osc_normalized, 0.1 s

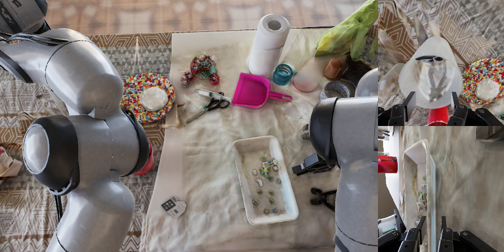R 367 -309 34, -9 83 -55, 6 -54 -84, 25. L 616 379 232, -15 -19 -97, 73 -69 2, 56. Camera -16 44 1112, 45 -2 -89, -5 -100 0

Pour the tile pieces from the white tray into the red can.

[0.000, 0.000, 0.000, 0.000, 0.000, 0.000, 0.42, -0.001, 0.000, 0.076, -0.031, 0.028, 0.000, -0.99]
